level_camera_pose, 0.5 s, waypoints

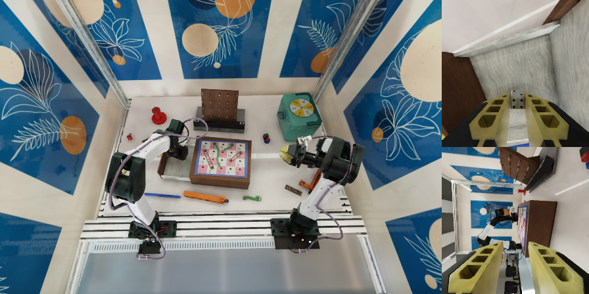R 265 823 443, -94 8 34, 9 100 3, 36. L -203 912 479, 5 98 21, 94 3 -35, 19. Camera 973, -1 87 50, 100 1 0
R566706361406508534509600503036 L449728370505598521594503465019

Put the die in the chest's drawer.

R566704360406507534507600497037 L450734371509597523593500464000
